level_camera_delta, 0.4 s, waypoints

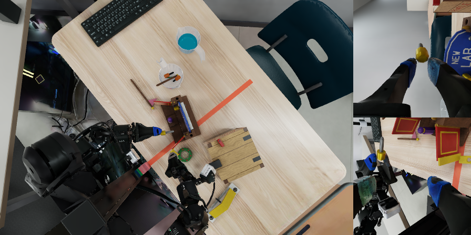R -2 858 -79, -28 61 74, 37 78 -50, 62. L -55 875 12, 100 -3 6, 3 100 1, 15. Camera 1074, 0 100 6, 100 0 0

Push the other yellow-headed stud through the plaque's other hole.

R559548411482499461499 L534596491517474511485
